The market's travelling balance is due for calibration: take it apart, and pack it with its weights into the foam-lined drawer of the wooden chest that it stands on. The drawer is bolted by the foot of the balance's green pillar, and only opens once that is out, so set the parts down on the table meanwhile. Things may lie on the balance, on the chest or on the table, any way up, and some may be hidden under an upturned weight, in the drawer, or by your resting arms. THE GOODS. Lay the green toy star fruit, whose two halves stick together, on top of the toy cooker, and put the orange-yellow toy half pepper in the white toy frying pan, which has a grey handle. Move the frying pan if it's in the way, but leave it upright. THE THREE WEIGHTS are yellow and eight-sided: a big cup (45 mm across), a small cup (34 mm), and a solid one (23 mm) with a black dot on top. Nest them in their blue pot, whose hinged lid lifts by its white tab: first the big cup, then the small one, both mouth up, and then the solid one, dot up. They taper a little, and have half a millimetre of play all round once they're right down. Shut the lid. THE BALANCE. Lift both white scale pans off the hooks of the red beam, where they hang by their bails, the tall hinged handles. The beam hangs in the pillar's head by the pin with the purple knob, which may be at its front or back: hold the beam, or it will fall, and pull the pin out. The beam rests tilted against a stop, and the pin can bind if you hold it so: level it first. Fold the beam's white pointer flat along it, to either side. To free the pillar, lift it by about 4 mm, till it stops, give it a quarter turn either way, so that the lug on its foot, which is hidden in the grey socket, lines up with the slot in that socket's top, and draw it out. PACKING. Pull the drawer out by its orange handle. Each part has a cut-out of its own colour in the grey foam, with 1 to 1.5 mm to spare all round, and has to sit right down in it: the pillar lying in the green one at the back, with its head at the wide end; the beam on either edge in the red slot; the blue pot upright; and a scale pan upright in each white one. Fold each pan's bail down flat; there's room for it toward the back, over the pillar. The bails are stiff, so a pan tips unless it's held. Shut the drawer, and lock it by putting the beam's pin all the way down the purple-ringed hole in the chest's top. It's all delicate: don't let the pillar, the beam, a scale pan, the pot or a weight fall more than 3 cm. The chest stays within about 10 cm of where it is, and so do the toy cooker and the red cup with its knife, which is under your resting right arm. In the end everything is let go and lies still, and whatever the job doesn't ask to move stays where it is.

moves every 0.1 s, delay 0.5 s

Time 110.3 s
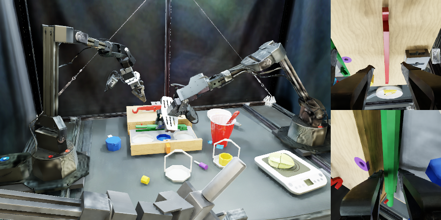C523 R493622491460578549513558419016 L478602515533594504485501599033

R504506501505500501490
R504507501503500501490
R503506500502500501490
R504508501502500501490
R504508500502500502490
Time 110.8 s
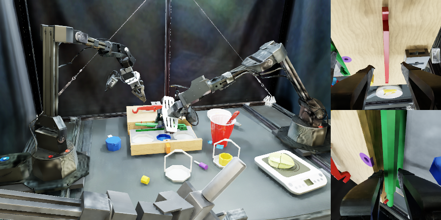C523 R492620491457571556507564424016 L478601515533594505485500599033

R504508499
R505508499
R504507499
R504507498
R504507497
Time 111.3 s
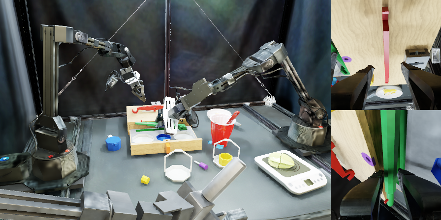C523 R492620492454567559503567426016 L478601515533594505485500599033

R504506498
R504506498
R503505499
R501503499
R501502499
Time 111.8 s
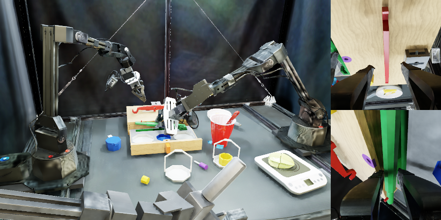C523 R492620492453566559503568427016 L478601515533594505485500599033

R501502498
R500500498
R499499498
R498498498
hold
